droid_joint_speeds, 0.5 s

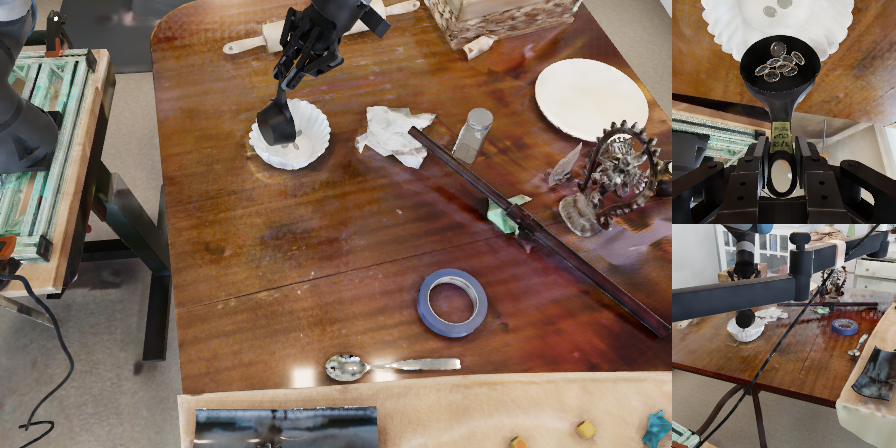R joints -186 -56 72 -64 -117 -26, 539 -37 191, -64 -38 -66, 50 -86 1, 20. Camera 581 -595 738, 3 46 -89, 100 -6 0

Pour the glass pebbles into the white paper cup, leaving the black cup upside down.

[0.06, 0.24, -0.32, 0.36, -0.06, 0.17, 1.00]
